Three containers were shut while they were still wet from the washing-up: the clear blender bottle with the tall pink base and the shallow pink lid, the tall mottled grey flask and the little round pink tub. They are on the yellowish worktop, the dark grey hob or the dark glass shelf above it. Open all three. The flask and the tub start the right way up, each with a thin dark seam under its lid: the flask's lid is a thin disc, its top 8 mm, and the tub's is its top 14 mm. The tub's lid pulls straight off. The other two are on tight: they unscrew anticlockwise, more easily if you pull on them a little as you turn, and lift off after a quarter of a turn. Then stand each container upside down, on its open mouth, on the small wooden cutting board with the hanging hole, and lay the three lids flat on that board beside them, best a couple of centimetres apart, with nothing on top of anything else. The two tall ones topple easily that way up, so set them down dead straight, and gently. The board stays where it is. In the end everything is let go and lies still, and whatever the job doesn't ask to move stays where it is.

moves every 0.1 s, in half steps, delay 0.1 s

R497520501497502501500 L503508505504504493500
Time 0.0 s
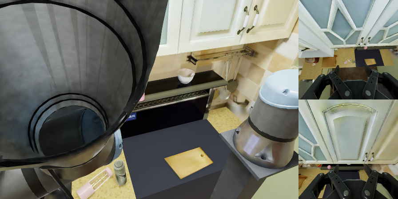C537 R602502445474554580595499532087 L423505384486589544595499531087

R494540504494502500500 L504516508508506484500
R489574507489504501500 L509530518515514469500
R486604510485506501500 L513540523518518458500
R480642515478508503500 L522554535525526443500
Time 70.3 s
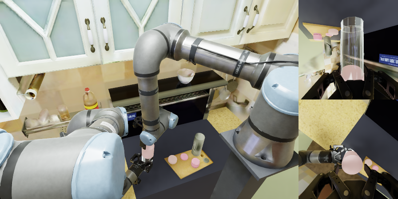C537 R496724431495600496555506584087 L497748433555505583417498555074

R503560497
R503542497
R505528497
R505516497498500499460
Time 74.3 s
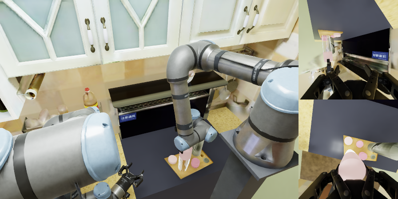C537 R559741434500600499584500554078 L482747411555504583417498555087

R508510503 L501504496
R504506501 L501502496
R504502501
hold
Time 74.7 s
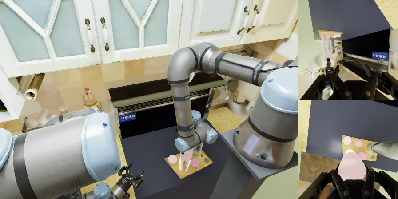C537 R560743434500600500585500553078 L482747410555505583417498555087

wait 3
R500502500
R500504500
R500506500
R500506500
R500508500
R500506500
R500508500
R500508500
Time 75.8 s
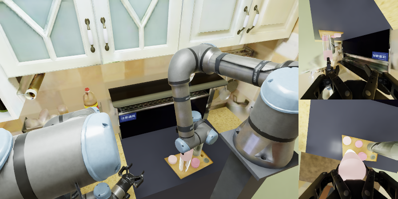C537 R560743434500600500585500553078 L482747410555505583417498555087

R500508500
R500508500
R501508498
R501506498
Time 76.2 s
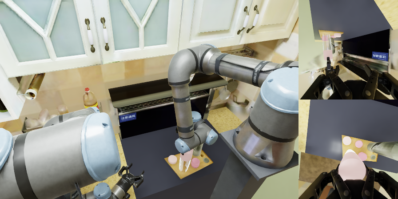C537 R560744434500600500585500553078 L482747410555505583417498555087

R501508498
R501508498
R500500500
R500500500
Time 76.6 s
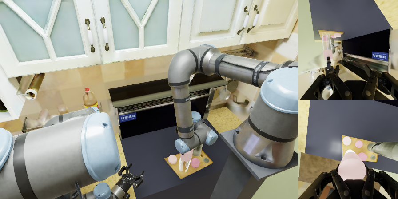C537 R560745435500600500585500553078 L482747410555505583417498555087

R501498498
R501496498
R501494498
R500492500
R497492501
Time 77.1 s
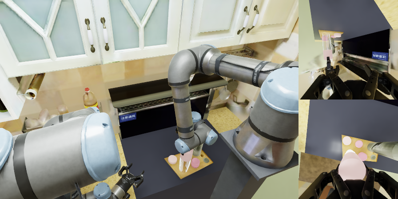C537 R560745434500600500585500553078 L482747410555505583417498555087

R497494503
R497496501
hold
hold
R497500501500500500514
